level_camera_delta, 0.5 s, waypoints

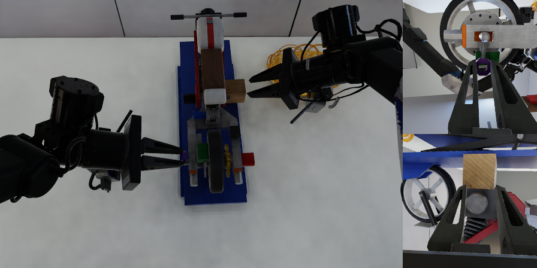R 105 591 400, -82 56 13, -16 0 -99, 31. L -41 541 229, 91 41 7, -5 -6 100, 17. Camera 684, 0 89 45, 100 0 0

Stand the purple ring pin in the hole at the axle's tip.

R500500500500500500499 L499504500500500500494
